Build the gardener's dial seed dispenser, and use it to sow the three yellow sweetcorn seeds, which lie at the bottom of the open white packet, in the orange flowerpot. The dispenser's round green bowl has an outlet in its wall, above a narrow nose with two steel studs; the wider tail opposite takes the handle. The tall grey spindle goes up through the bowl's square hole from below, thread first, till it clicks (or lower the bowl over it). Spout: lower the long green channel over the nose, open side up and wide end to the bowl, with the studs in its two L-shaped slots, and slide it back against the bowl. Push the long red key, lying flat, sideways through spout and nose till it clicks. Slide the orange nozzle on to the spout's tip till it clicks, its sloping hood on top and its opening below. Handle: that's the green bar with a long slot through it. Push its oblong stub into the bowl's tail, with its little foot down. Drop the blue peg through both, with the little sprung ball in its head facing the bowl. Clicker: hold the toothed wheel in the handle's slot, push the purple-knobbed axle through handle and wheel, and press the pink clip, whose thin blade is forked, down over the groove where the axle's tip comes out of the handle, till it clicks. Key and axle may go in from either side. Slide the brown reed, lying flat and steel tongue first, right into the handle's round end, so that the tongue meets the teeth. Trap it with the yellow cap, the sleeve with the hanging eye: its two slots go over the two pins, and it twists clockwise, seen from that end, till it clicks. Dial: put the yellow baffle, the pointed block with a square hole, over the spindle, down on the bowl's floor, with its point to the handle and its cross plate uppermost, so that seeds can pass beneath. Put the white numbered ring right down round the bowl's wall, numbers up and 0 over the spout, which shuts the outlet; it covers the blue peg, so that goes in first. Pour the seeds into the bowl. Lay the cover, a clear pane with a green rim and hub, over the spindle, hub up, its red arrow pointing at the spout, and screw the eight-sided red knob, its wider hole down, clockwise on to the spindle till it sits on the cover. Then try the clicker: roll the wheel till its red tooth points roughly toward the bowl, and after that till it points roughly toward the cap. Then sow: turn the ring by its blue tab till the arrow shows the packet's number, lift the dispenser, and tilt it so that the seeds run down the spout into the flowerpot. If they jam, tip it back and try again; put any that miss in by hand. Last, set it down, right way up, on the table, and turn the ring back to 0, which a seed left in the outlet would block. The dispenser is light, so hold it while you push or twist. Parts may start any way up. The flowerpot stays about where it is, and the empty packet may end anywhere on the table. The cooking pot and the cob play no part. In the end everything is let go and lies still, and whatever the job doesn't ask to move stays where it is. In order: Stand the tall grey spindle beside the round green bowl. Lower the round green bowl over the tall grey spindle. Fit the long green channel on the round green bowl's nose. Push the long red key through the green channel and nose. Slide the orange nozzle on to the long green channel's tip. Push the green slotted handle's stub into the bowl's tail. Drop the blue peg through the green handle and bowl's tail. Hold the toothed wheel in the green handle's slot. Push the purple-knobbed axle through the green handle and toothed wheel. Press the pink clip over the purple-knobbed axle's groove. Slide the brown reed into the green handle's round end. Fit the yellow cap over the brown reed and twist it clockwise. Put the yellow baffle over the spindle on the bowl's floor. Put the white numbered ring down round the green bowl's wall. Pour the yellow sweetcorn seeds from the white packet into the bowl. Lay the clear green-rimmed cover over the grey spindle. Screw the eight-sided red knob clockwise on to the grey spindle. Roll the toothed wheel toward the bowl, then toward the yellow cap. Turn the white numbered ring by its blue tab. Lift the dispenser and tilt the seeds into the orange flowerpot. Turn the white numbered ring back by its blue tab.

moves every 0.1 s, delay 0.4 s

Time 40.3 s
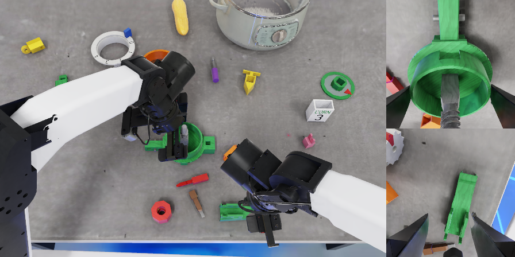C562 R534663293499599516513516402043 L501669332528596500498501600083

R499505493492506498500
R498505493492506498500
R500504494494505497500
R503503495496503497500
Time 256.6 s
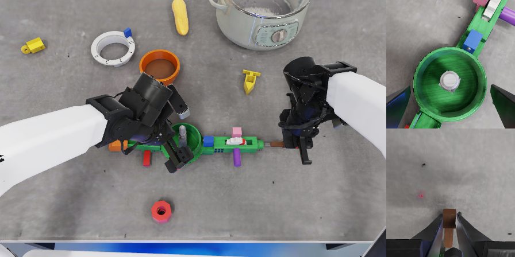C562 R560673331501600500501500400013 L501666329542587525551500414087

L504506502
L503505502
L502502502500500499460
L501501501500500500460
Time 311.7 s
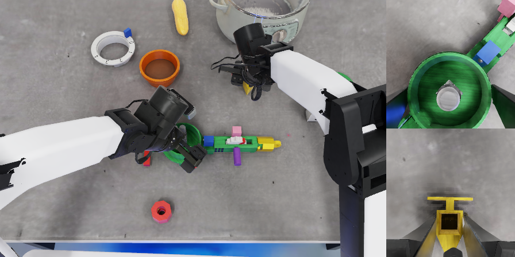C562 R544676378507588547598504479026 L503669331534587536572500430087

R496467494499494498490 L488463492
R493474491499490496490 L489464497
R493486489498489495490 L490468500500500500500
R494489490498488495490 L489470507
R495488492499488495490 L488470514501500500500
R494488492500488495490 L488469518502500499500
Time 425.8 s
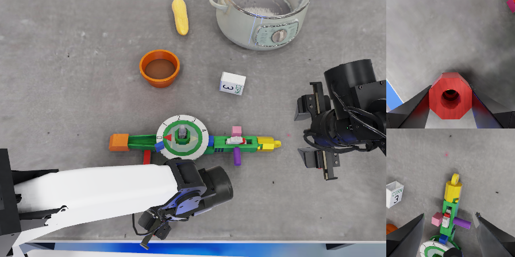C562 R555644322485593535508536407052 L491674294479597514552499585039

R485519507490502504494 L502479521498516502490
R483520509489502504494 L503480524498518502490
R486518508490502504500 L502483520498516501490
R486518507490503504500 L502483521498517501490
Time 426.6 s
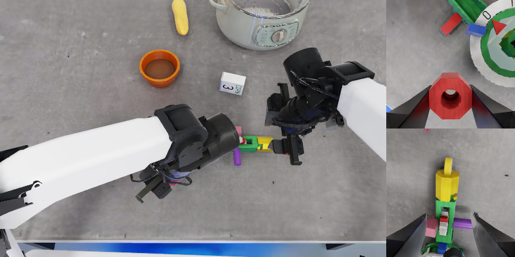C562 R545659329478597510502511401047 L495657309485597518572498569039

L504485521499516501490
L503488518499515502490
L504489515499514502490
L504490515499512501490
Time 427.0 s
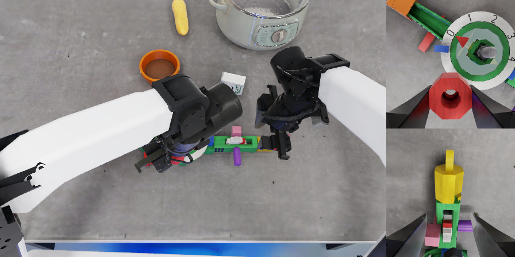C562 R542664330475597501500500400047 L498651319488597521584498555039

L502491511499510501490
L502494507499508500490
L502499504498506500490
L502503503498505500490
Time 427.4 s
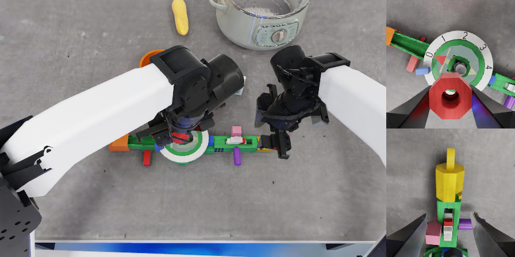C562 R541664331475597500500500400047 L500646327491597524592499540039

L503506502498504500490
L503506501499504499490
L504507502499504499490
L503506502499504499490
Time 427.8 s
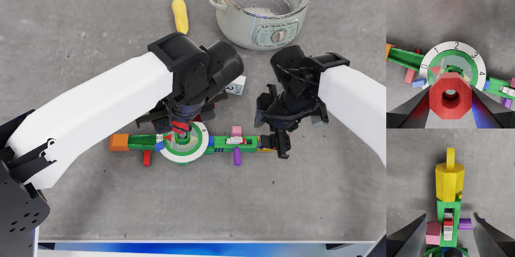C562 R541664331475597500499500400047 L501645331491596525595500533039

L503503500499503499490
L502501498
L502500497
L502501497
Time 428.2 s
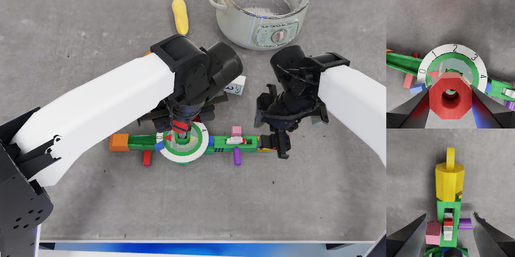C562 R541664331475597500499500400047 L501647333491596525596501529039

L502501497
L502500497
L502500497
L502500497
L502500497
L502500497
L502500497
L502500497
L501500497
L501500498
L501500498
L501500498
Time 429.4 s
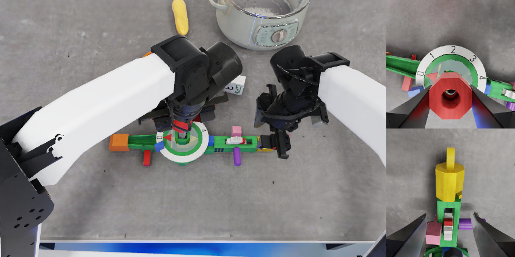C562 R541664331475597500499500400047 L501648333492596525596501528039

L501500498
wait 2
R498509500
R497516501
R496518501
R495514501
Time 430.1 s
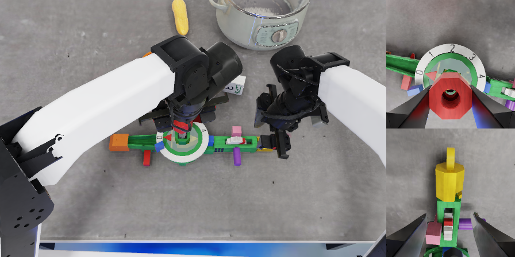C562 R541664331475597500499500400047 L502648333493597525596500527039

R495512501
R496510501
R497508501
R498507501
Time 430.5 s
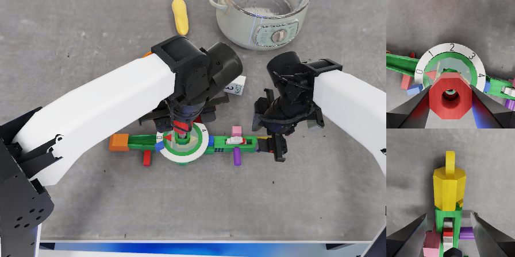C562 R541669331475597500499499400047 L502648332493597524596500527039

R497508500
R497509500
R497508500
R498505500500499500460
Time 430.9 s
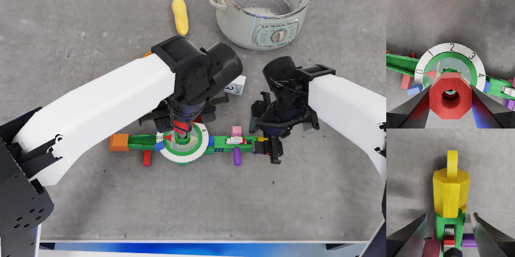C562 R540672331475597500499500400047 L502648332493597524596500527039

R499502500500499500460
R499501500500499500467
R499500500500500500471
R499500500500500500471
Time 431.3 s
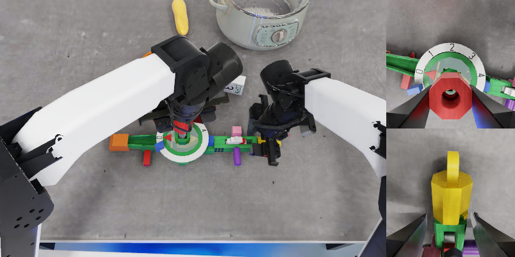C562 R539675331475597500499500400040 L502648332493597524596500527039

R499501500500499500471
hold
hold
hold
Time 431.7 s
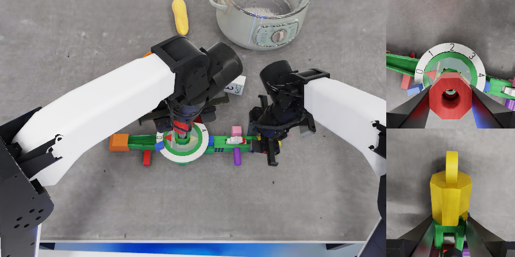C562 R539675331475597499499499400030 L502648332493597524596500527039

hold
L500501500
L500503500
L500505501
L501506501
L501508501
L501509502
L501509502
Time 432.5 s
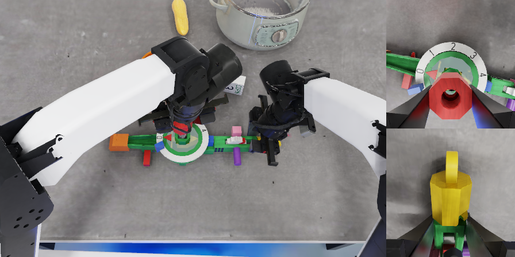C562 R539675331475597499499499400030 L501649332492597524596501527039

L501508502
L501508502
L501508502
L500508502
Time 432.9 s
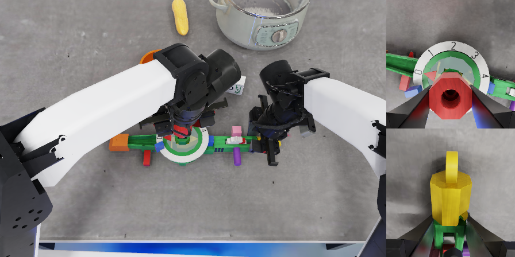C562 R539675331475597499499499400030 L501652332492597524596501527039

L500508501
L500508501
L500508501
L500508500
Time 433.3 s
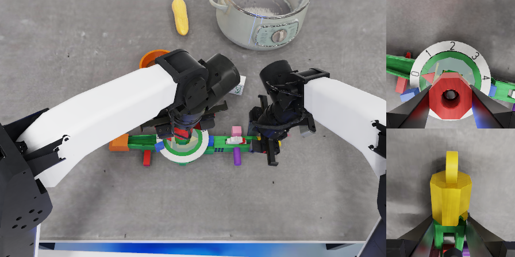C562 R539675331475597499499499400030 L502654332493597525596500527039

L500508500
L500508501
L500508501
L500508500
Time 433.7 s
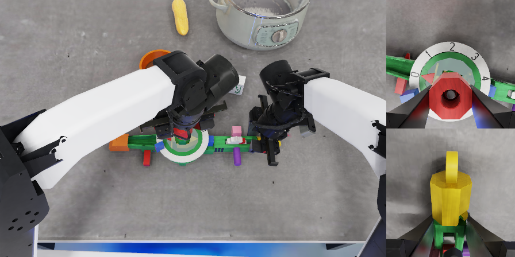C562 R539675331475597499499499400030 L502654332493596526596499527039

L500508500
L500508501
L500508500
L500508500
L500508500
L500508501
L500508500
L500507500
L500507500
L500504500
L500501500500500500490
L500501500500500500516
L500502500500500500516
L500502500500500500513
L501499501
L501498502
L501498501
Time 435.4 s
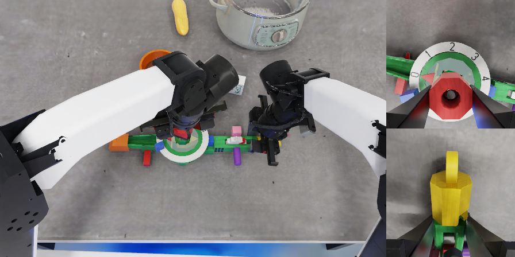C562 R539675331475597499499499400030 L502654332494596526596499527040

L501498501
L501497501493500498500
L501497500485500496500
L499497499481500495500
L498497496480500495500
L499497495487478496500
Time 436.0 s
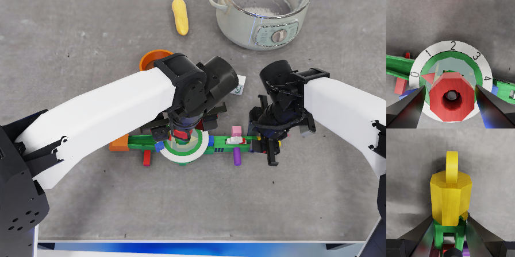C562 R539675331475597499499499400030 L502655332494597524596500527054

L498498496494456497500
L499497498498441499500
L500497500500437499500
L499497500500436499500
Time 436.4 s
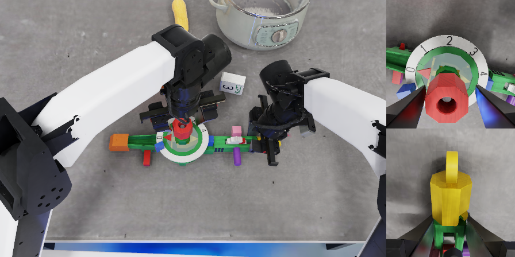C562 R539675331475597499499499400030 L502655332499600503595500531054

L499498500500435499500
L499498500500435499500
L499498500500435499500
L499498500500458499500
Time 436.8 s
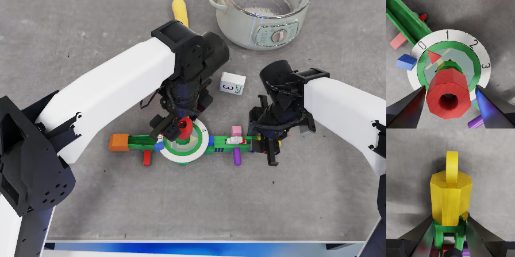C562 R539675331475597499499499400030 L501655332500600500556500583054

L499497500500481500500
L499497499500494500460
L499497499500498500460
L499498499500499500460
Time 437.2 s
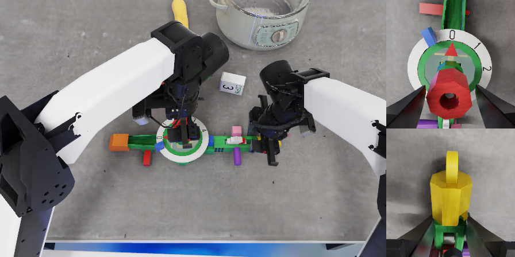C562 R539675331475597499499499400030 L500655332501600500484500599054

L499498499500499500461
L499498499500499500461
L499498499500499501461
L499498499
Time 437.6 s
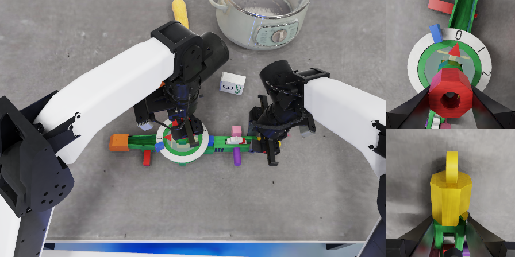C562 R539675331475597499500499400030 L500655332501600501474500597040

L499498499
L498498500
L498498499
L498498499
L498498500
L498498500
L498498500
L498498499
L498498499
L498498500
L498498500
L498498499
L498498500500521501490
L498499500500543501490
L498499500500556501490
L498499500500560501490
L499499500500561502490
L498500500501561502490
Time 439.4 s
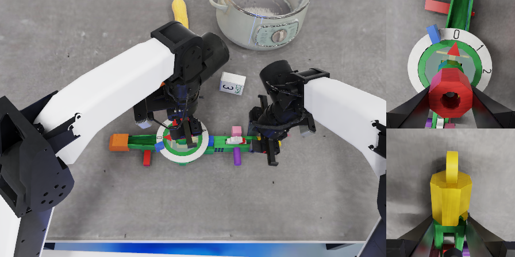C562 R539675331475597499500499400030 L501655332501600500488500599040

L498500500501561502490
L499500501501562501490
L499500501501562501490
L499501502501561501490
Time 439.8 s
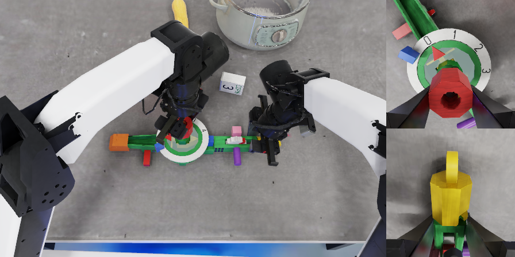C562 R539675331475597499500499400030 L502655332501600500557500582040

L499501502501561502490
L499501501501561502490
L499501501501562502490
L500502502501562501490
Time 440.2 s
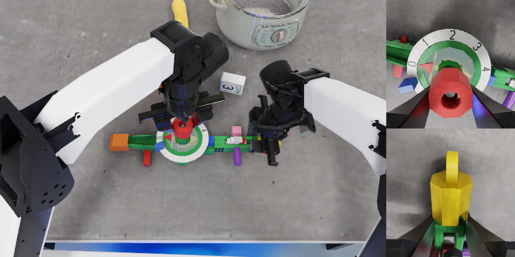C562 R539675331475597499500499400030 L502655331500600499596500529040

L500502501501562501490
L501502501501561501490
L501502501500561501490
L502503501500562501490
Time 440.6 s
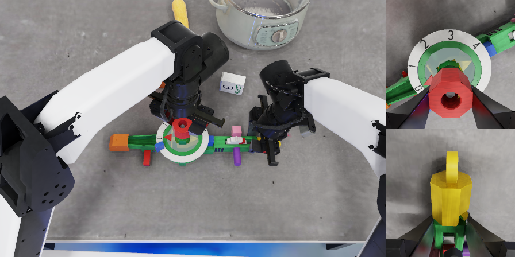C562 R539675331475597499500499400030 L502655330499600499585500448040

L502503501500562501490
L502503501500562501490
L502504501500562501490
L502504500500561501490
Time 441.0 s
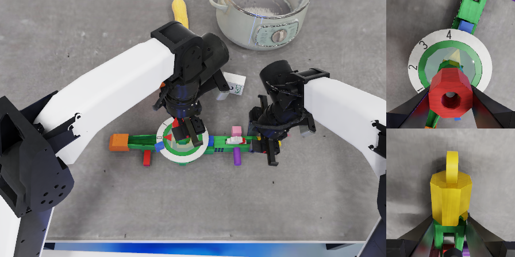C562 R539675331475597499500499400030 L502655329499600500535501406040

L502504500500561501490
L501504500499561501490
L501505499499562501490
L501505499499562501490
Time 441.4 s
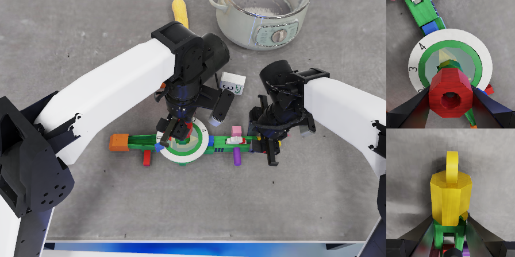C562 R539675331475597499500499400030 L500655329498600502452501412040

L501505499498562501490
L500505498498562502490
L500506498498561502490
L500506499499561502490
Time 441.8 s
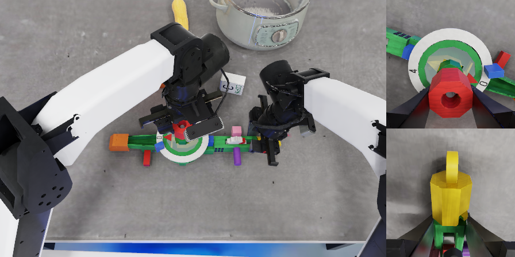C562 R539675331475597499500499400030 L500655330499600503405500469040

L500506499499539501490
L499506499498518501490
L499506499498505501490
L499506499
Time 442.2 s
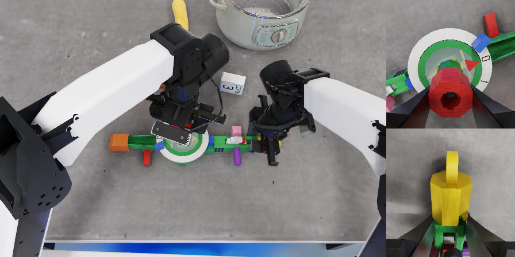C562 R539675331475597499500499400030 L500655331500600503410499543040

L499506499
L499506499
L499506499
L499506499
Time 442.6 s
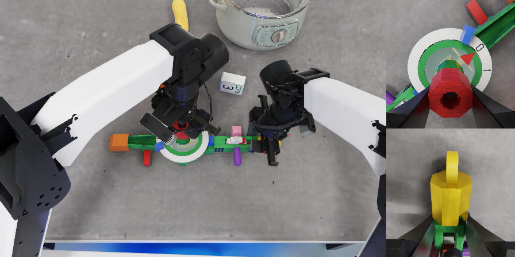C562 R539675331475597499500499400030 L500655331501600503423499564040

L499506499
L499506499
L499506499
L499505499
L499505499
L499503500
L500501500500500500490
L500501500500500500516
L500501500500500500516
L500501500499500500514
L500498499
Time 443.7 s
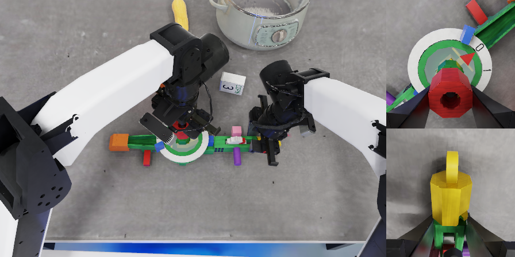C562 R539675331475597499500499400030 L500655331501600503423499564040

L499496499
L499496499
L499496499
L499496499500492500500
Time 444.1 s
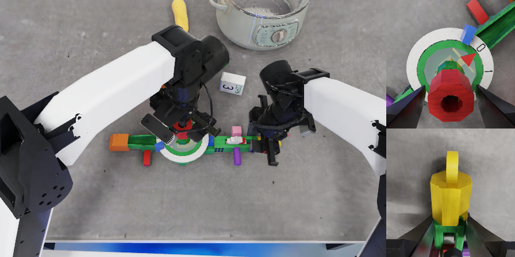C562 R539675331475597499500499400030 L500656331500600502423499564054

L499495499500485500500
L499495499499480499500
L499495498499478499500
L499496498499478499500
L499495499499477500500
L499495498499478500500
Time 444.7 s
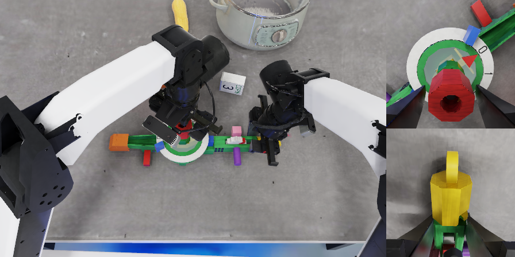C562 R539675331475597499500499400030 L500656331500600502417499556054

L499495498499478499500
L499496498499478499500
L499495498499477499500
L499495498499477499500
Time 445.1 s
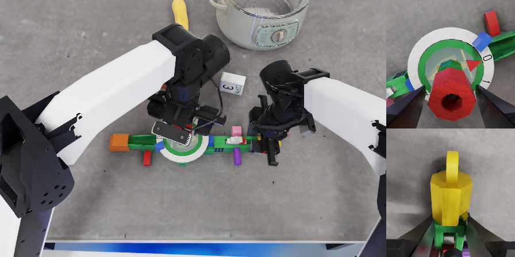C562 R539675331475597499500499400030 L500656331500600502406499533054

L499495498499477499500
L500495498499463499500
L500495498499448499500
L500496498499439498500
